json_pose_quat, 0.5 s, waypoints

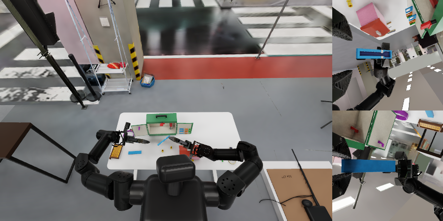R 412 21 256, 34 93 16, -37 -2 93, 26. L 372 175 250, -11 -99 -9, -37 -4 93, 57. Camera -114 14 1263, 62 3 -79, 2 -100 -2
{"right": {"position": [0.412, 0.021, 0.256], "rotation": [0.263, 0.002, 0.649, 0.714], "gripper": 0.026}, "left": {"position": [0.372, 0.175, 0.250], "rotation": [0.670, 0.716, -0.176, 0.091], "gripper": 0.057}}

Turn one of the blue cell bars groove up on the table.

{"right": {"position": [0.413, 0.023, 0.259], "rotation": [0.264, -0.001, 0.647, 0.716], "gripper": 0.000}, "left": {"position": [0.372, 0.176, 0.250], "gripper": 0.056}}
